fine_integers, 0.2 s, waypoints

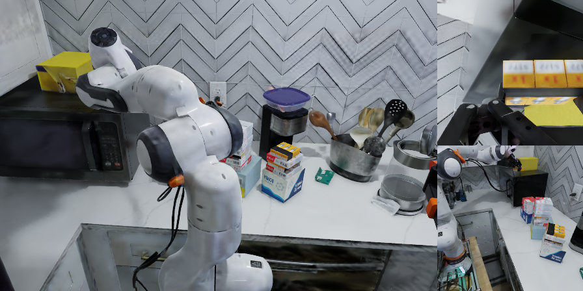R 643 346 387, 67 20 -72, -29 96 0, 73. Camera -502 21 835, 86 -5 -51, -5 -100 1
64276,34590,38690,-3446,23477,1391,7285

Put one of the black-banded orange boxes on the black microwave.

67411,44179,38709,-5278,23174,2222,3390
